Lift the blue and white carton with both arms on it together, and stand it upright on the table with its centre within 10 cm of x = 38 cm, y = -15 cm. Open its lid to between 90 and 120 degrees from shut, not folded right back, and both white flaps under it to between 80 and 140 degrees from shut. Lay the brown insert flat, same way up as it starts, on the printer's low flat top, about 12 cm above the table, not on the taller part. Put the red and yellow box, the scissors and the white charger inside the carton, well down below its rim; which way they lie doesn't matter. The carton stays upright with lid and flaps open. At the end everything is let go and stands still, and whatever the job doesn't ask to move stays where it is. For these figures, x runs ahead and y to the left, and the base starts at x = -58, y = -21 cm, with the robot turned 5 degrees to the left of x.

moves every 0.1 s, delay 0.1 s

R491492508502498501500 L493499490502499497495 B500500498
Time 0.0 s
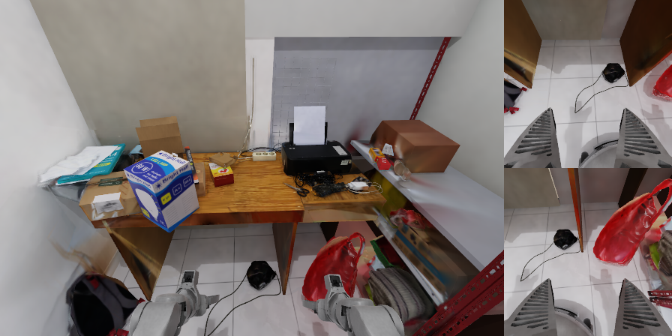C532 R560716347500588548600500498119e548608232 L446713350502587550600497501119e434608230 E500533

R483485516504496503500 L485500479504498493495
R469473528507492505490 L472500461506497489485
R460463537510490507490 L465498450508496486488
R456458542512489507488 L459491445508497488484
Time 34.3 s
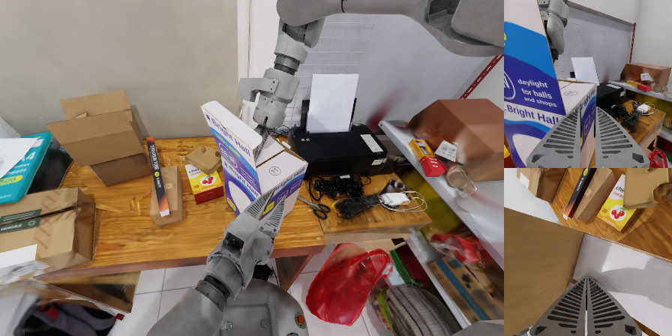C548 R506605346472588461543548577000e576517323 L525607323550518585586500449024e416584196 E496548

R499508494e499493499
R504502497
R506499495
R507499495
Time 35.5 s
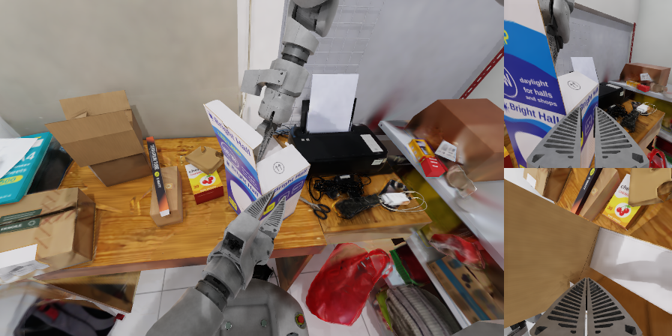C548 R508597340471587461543548576000e582502319 L525607323550518585586500449022e416584196 E496548

R517483483503499501500
R521487482505500503500
R520490482508500507500e552479469
R517491483511500510500e558483462
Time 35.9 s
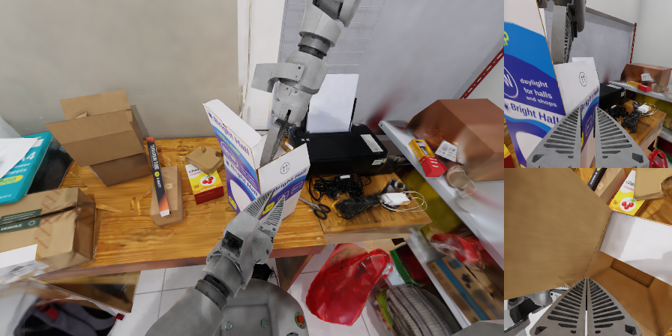C548 R515591332469588464541546579000e593495313 L524607324549518585586500450022e415583196 E496548

R514492486512500510500 L493501491
R510494487510500509500 L485501482
R499502499507500507500 L478500473
R489509510506500505500 L475501468
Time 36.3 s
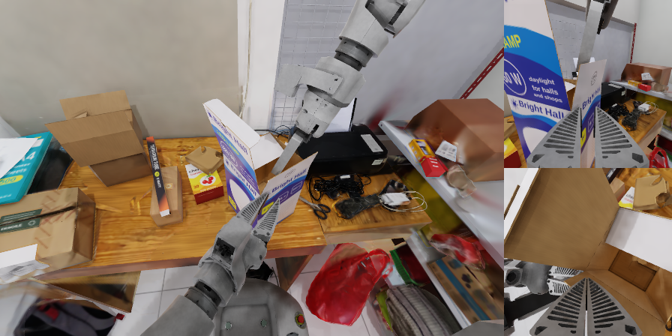C548 R520589327459588476536540584000e611492301 L520607320549517585587501450022e411578195 E496548

R485516517505500504500 L475502476499504499500
R484518516505500504500 L475503487498506499500
R483519517505500504500 L472503511499511500500
R482518517505499504500 L469503529499516500500
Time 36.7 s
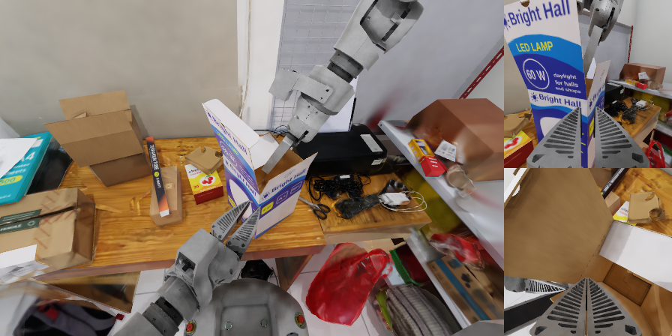C548 R514594333453587483534535587000e613496301 L507607316554517583584500446022e399563195 E496548

R483517516505499504500 L467502539500518500500
R484516516505500504500e500517507 L467501542501518500500e482488538
R491510510503500502500 L464501545501517501500e487496541
R497506502 L460499548501516501500
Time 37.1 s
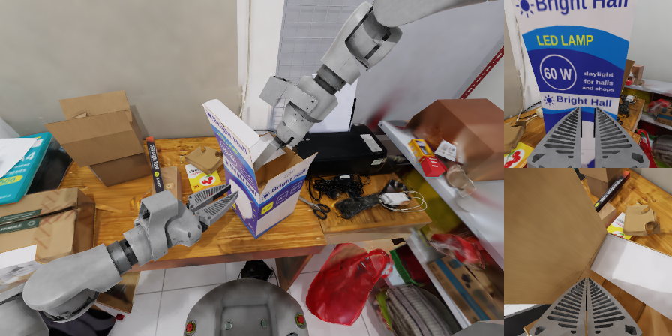C548 R508600339449585488532532589000e613500303 L494609330572518567568498427022e389555211 E496548

R500503501 L460497550502516501500
R500502502 L459495552503516501500
R499502502 L460491555504515501500
R499501502 L461486557504513501500
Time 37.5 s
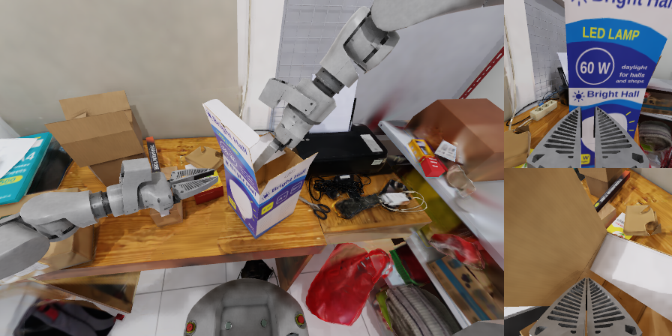C548 R508600339449585488532532589000e613501304 L480612345586519547549497413022e387557231 E496548

R499501502 L484484548504507500500
R500501501 L506485539504503500500
L524493525
L529495523
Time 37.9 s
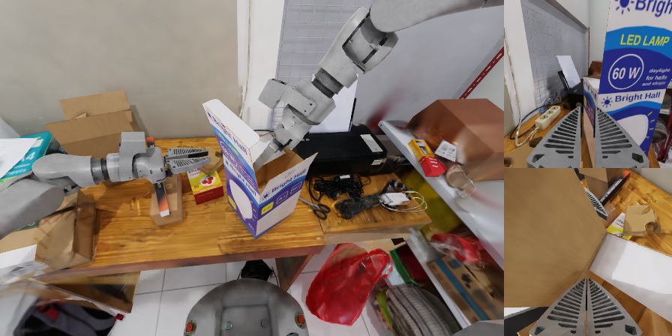C548 R508601339449585488532531589000e613502304 L476609360590518539540500408022e389563247 E496548

L529496520
L527497517
L515498510
L506498504
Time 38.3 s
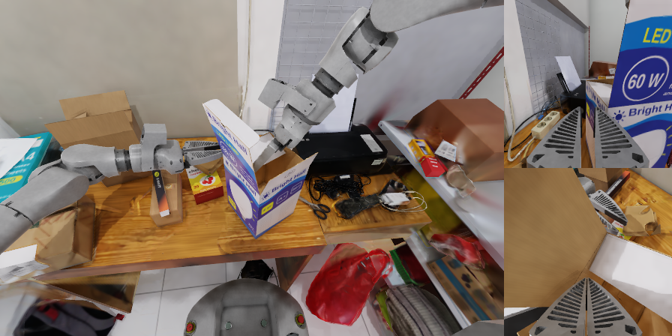C548 R508601339449585488532531589000e613502304 L486608367590518539539500408022e392567253 E496548

hold
hold
hold
R504506503501503501500 L503501500500501500500
R509512505502507502500 L506501500500503500500
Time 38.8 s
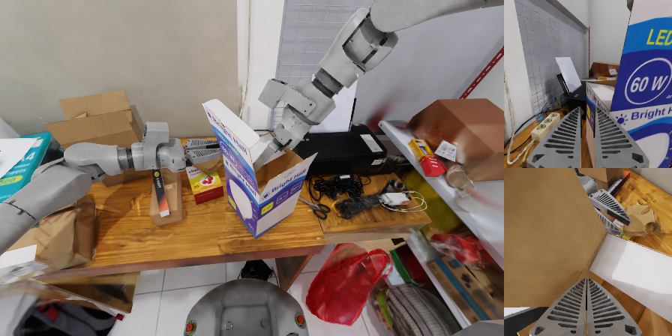C548 R508601339449585489532531590000e613502304 L487607368590518539539500408022e393568254 E496548

R506518502500506501500 L507500500500505500500
R498518498 L507499501500505500500
R495520497 L504498502
R495521497
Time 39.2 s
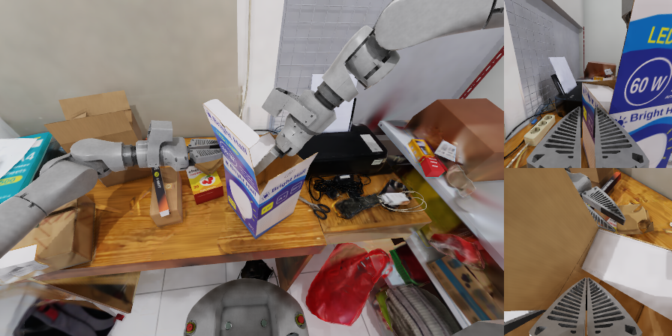C548 R508607341447585494536530588000e616506303 L490607368592518534534500406022e394569258 E496548

R496521498
R497520498 L500502499
R497513502e497511506 L500502499
R496507505e495508506
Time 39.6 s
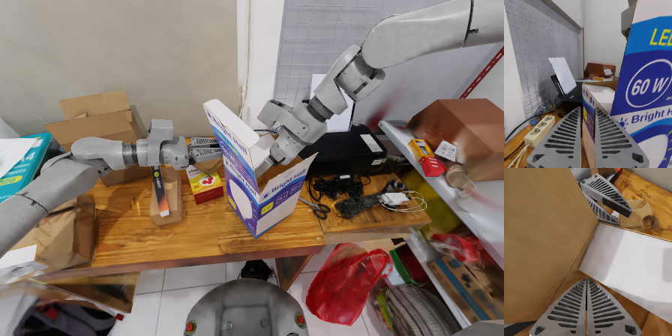C548 R506613340447584493537530588000e614509305 L490607368593518533534500406022e395569258 E496548

R497502506
R498501506
R498493503
R498488499
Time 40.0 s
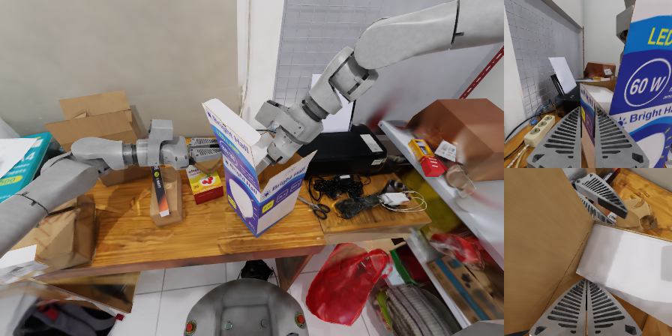C548 R505615343448585493537530588000e612510307 L490607368593518533534500406022e395569258 E496548

R499484498
R499482498
R498482499
R498482499
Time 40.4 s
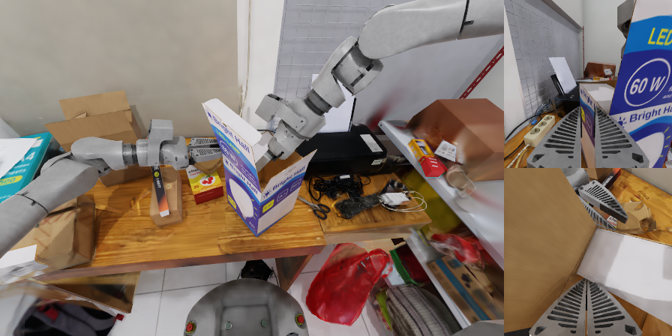C548 R506610342448585493537530588000e613508306 L490607368593518533534500406022e395569258 E496548

R498482500 Le498495501
R497482501 Le497495502
R496480503 L499498500
R496479504e498496500 L499498501
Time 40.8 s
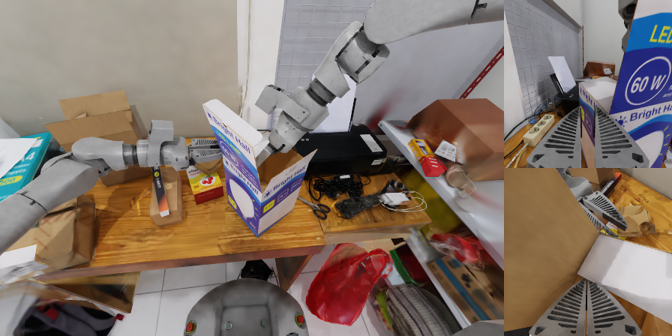C548 R505604342448585493537530588000e612505305 L490608367593518533534500406022e394568259 E496548

R495477506e497496502
R494478506
R492480508
R489477511
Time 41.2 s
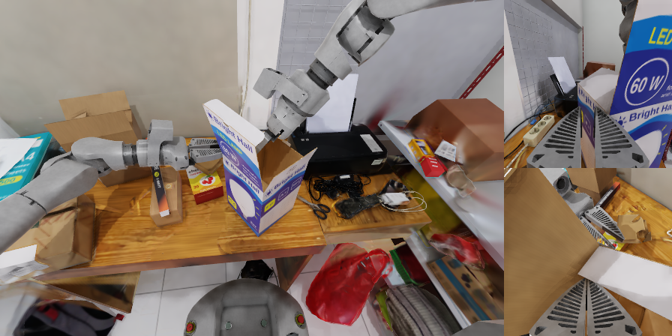C548 R503596345447585493537530588000e610503306 L490608367593518533534500406022e394568259 E496548

R488480517
R489483522
R489488525
R490493526
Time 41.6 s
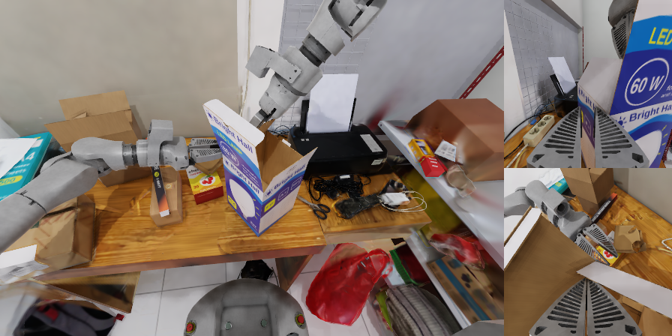C548 R498589352447584493537530588000e604500310 L490608368593518533534500406022e394567259 E496548

R489497522e480507514 L489501494
R488500518e481508513 L479501488
R505498502 L469503481
R519492491 L464504478
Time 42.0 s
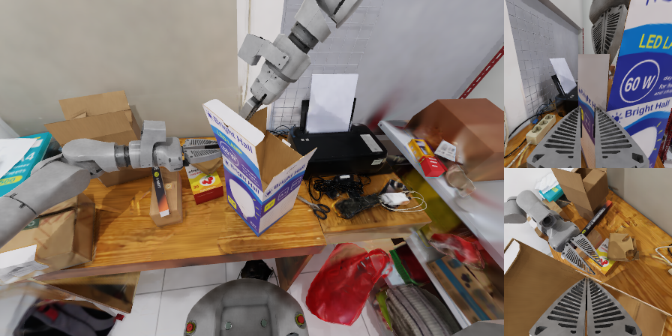C548 R494587361447585493537530588000e598501314 L485607365593517533534501406022e392566256 E496548

R540482498 L463505476
R554478510 L464505475
R559475522 L468501467498498501500
R559474528e516504491 L471497459498496502500
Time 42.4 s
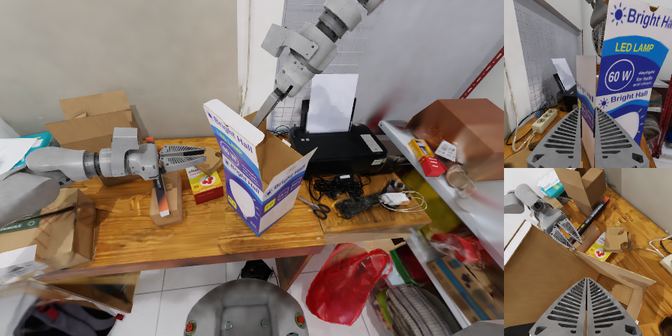C548 R510581362448585492536530588000e605500309 L471605357592517534535501406022e388559248 E496548

R546479524e510506495 L476497442497495503500
R533486516 L478498430496494504500
R516494507 L481498421494494504500e498467414
R506498503 L479495411493493504500e507480391
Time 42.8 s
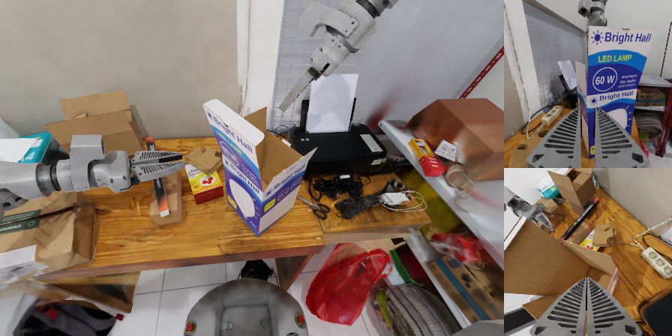C548 R526574370447585493537530588000e608501307 L461599343589518541541504409022e384544232 E496548

R501498500 L476500414493492504500e512484394
R501498500 L474504424492492504500e516481408
L483511450493495503500e512485445
L495512478495498501500
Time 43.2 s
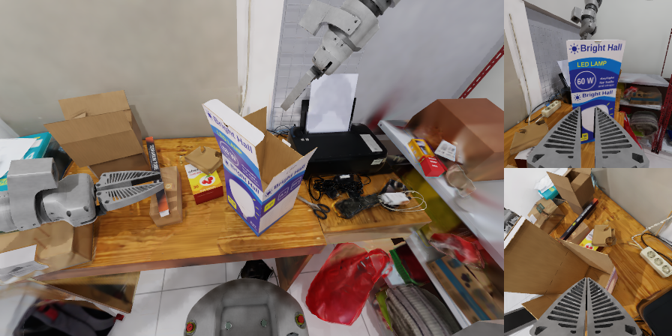C548 R527573370447585493537530588000e608501307 L454595318584523548549501413022e387540204 E496548

L500506495
L500503498
L500503498
L500503499
L500502499
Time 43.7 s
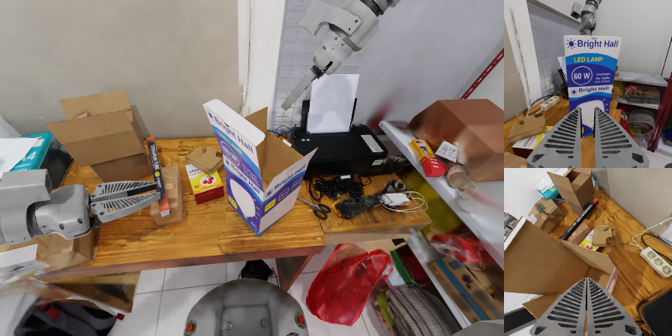C548 R527573370447585493537530588000e608501307 L454597317585524548549500413022e388538201 E496548

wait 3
B503503505
B505505510
B506507515
B508509518
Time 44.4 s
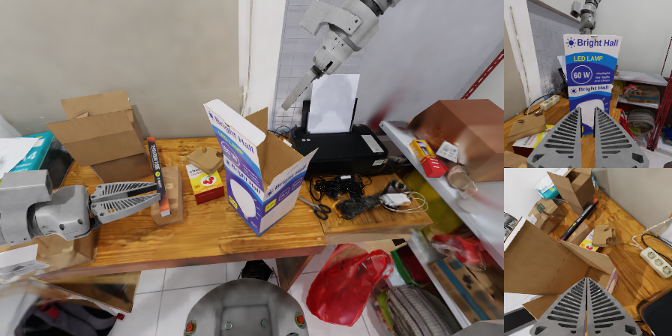C548 R527573371447585493537530588000e608501307 L454597317584525548549500413022e388538200 E496548

B508509519
B509510520
B509510520
B509510520
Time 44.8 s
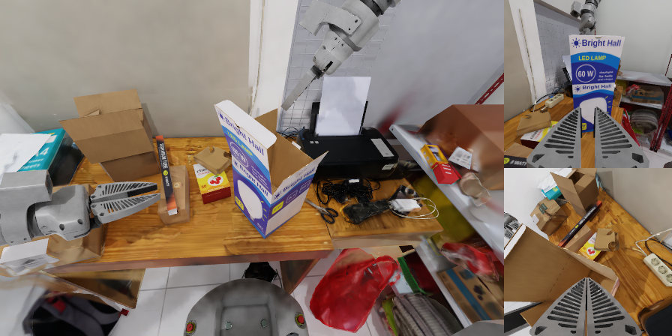C547 R521569371447585493538530588000e602497307 L448593318585525547549500413022e381534202 E496548

B509509519
B509509519
B509509519
B509509519
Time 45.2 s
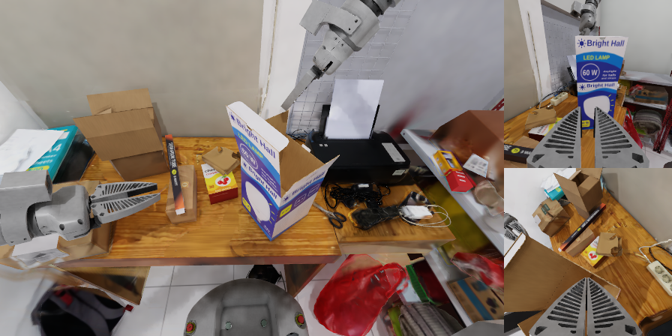C548 R525573369447585493537530588000e606501306 L452597316584525548549500413022e386538199 E496548

B509509520
B509509520
B509509520
B509509520
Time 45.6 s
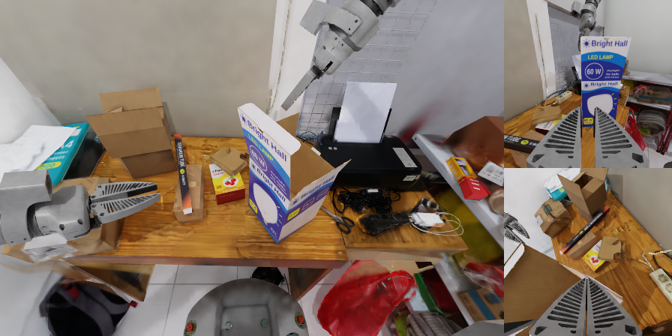C548 R525574370447585493538530588000e606502305 L452598317585525547549500413022e385539201 E496548

B509509519
B509509519
B509509519
B509509519
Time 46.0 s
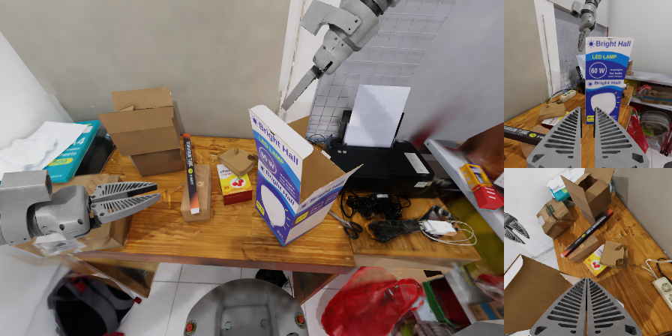C548 R522572370447585493537530588000e603500306 L448596317585525547549500413022e382537201 E496548

B509509520
B509509520
B509509520
B509509520
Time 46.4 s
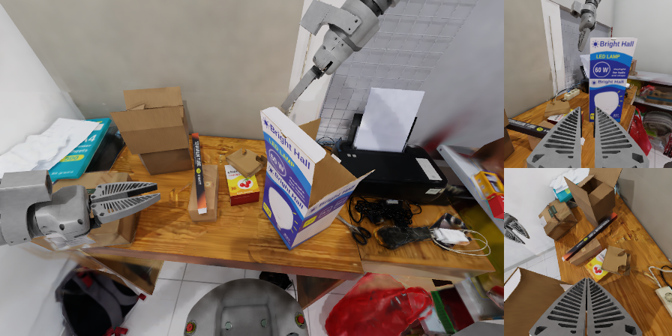C548 R526570371447585493538530587000e607497307 L452593318585525547549500413022e385535202 E496548

B509509519
B509509519
B509509519
B509509519
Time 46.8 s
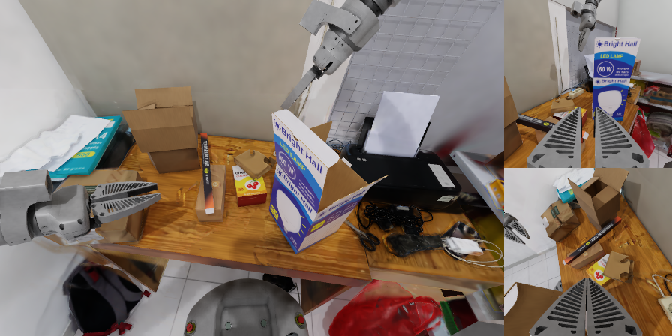C548 R522572371447585493538530588000e603499307 L449596318585525547549500413022e382537202 E496548

B509509520
B508507514
B506505508
B504503504
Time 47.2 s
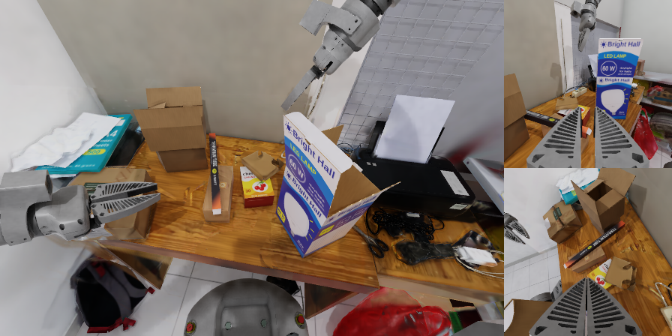C547 R520569367447585493537530588000e601497304 L447593314584525548549500413022e380535198 E496548

hold
hold
hold
R495501512501503499540
R489502524501506498540
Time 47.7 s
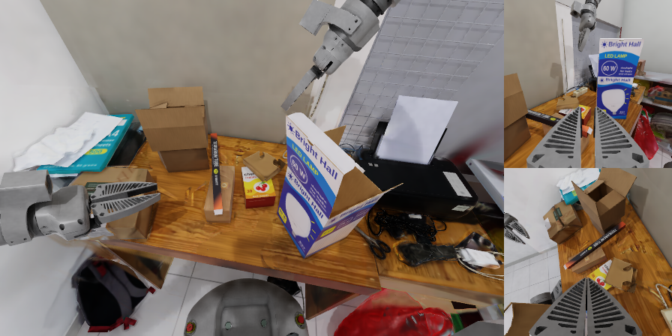C547 R520569369447585494539530587011e599497305 L447593314584525547549500413022e381535198 E496548

R483518536502511494540
R480534543502514490540
R486546529500511489540
R491551515499507490540
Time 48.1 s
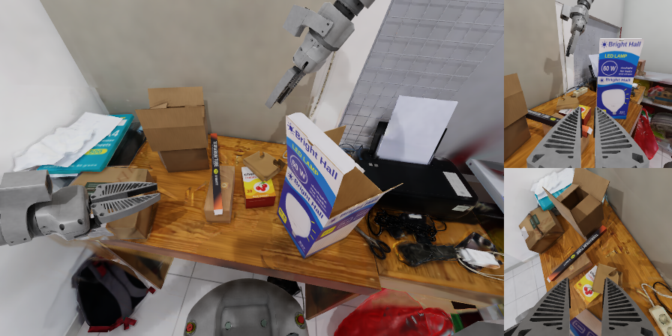C547 R514577382455589504553523581068e590499311 L447593314584525548549500413022e381535198 E496548

R495559508499505489540
R496566506499505488530
R496571503499505487514
R496573502499505487500
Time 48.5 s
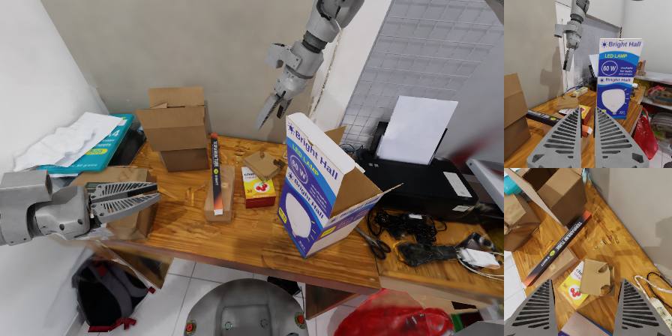C547 R513599387470595508563514576117e578508317 L447593314584525547549500413022e381535198 E496548

R496572501499505487500
R496571501498505488500
R496558500498504490500
R499546499499503492500
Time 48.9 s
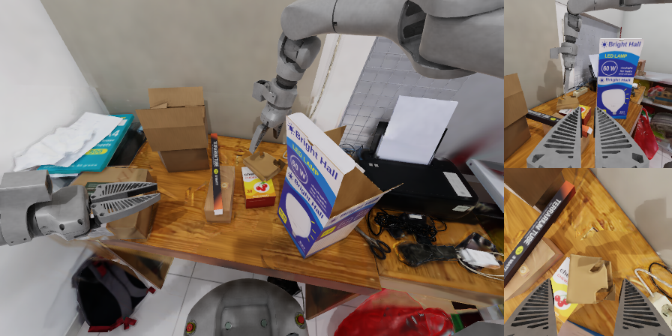C547 R511627389487599508571503570119e562522321 L447593314584525547549500413022e381535198 E496548

R500525499500501495500
R503511498
R504504500
R505503501
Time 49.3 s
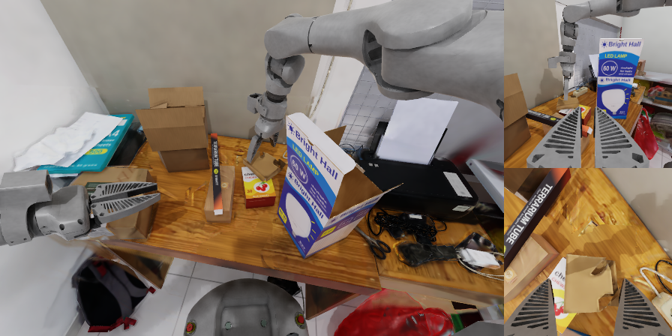C547 R510633389491599508572501570119e556528320 L447593314584525547549500413022e381535198 E496548

R504503500
R504503500
R503502500
R502502500
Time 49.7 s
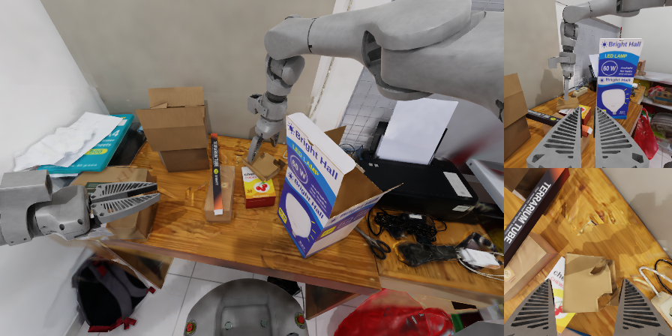C547 R511633389492599509572500570119e556528320 L447593314584525547549500413022e381535198 E496548

hold
hold
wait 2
R501509500
R501518499
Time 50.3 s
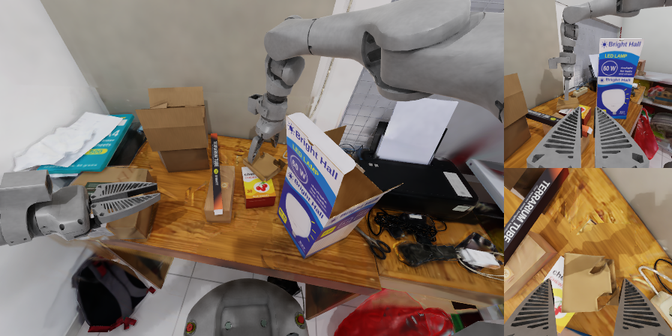C547 R511634389492599508572500570119e556529320 L447593314584525547549500413022e381535198 E496548

R500524500
R499525500
R498520499500499501500
R497515499
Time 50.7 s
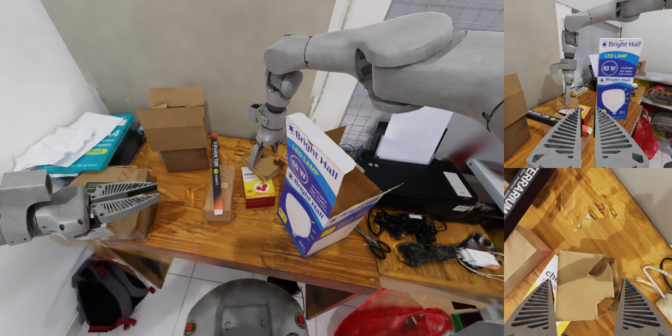C547 R512642389493599509572499570119e555533320 L447593314584525547549500413022e381535198 E496548

R497513500
R497512500
R497507500
R497503500
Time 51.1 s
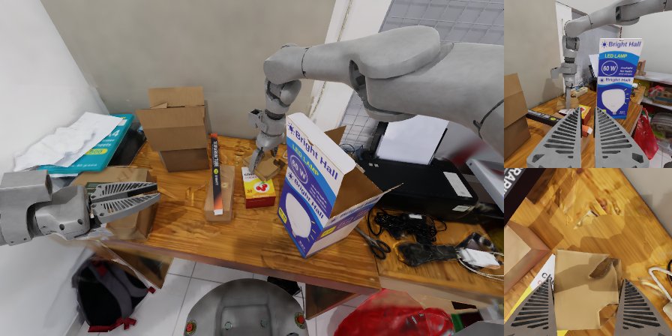C547 R512647389492599508571500570119e554536319 L447593314584525547549500413022e381535198 E496548

R497501501500500500495
R498500501500500500495
R498500500500500501494e501497501
R499500499500500501494
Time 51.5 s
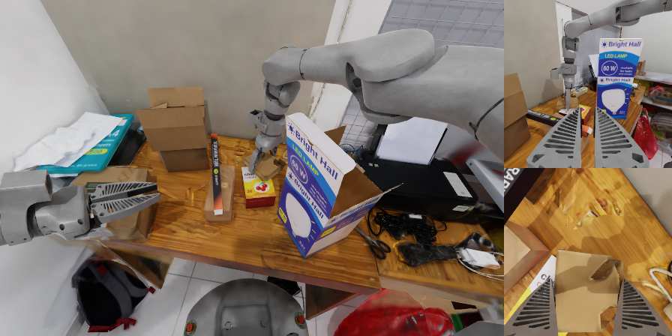C547 R512648389492599508571500570115e553537319 L447593314584525547549500413022e381535198 E496548

R498498502500500500495
R498498502500500500494
R499500500500500500494e501498501
R500501498500500500495
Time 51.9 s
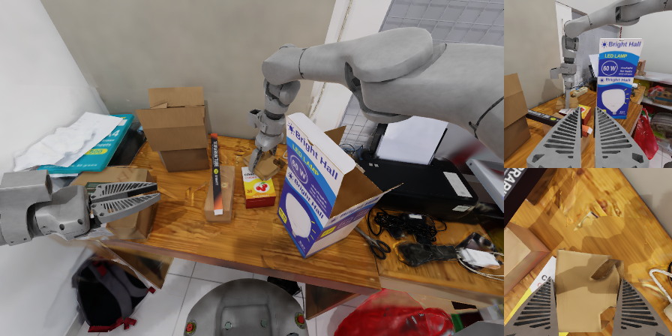C547 R511648389492599508571500570112e553536319 L447593314584525547549500413022e381535198 E496548

R499499502501500500507
R499499502
R498499501
hold
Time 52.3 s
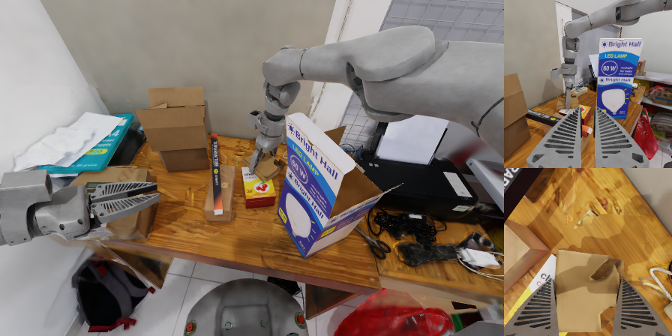C547 R512648389492599509571499570111e554536319 L447593314584525547549500413022e381535198 E496548

hold
hold
hold
hold
